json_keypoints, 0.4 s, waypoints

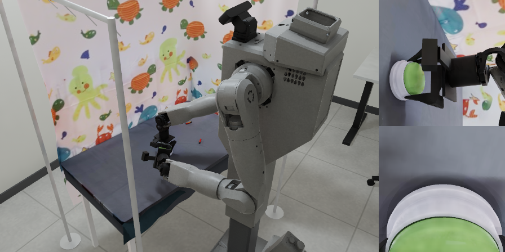R 586 -83 26, -2 0 -100, 100 1 -2, 78. L 486 78 160, 75 -62 -23, -2 -37 93, 89. Base. Camera -483 1163 1309, 48 -67 -56, -81 -58 0
{"right": {"points": [587.8, -82.6, 146.0, 536.7, -83.0, 26.9, 634.9, -82.2, 25.3]}, "left": {"points": [395.1, 152.1, 187.2, 484.4, 58.1, 210.9, 486.7, 98.1, 109.2]}, "base": [0.0, 0.0, 0.000]}

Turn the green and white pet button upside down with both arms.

{"right": {"points": [587.0, -81.4, 151.8, 539.5, -82.9, 32.4, 631.8, -82.5, 31.3]}, "left": {"points": [395.3, 152.9, 186.2, 484.1, 58.7, 210.9, 487.0, 98.0, 109.0]}, "base": [-0.2, -0.5, -0.001]}
